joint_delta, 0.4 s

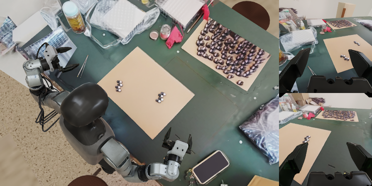R joints -9 -21 -58 -35 5 55 80, 241 -271 148, 87 40 -29, 40 -92 -7, 82. L joints 7 44 98 -47 -35 87 -82, 155 282 227, 90 -34 -26, -34 -94 4, 82. Camera 39 -219 1113, 21 20 -96, 69 -73 0

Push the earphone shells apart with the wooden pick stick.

R563541504446466519472448
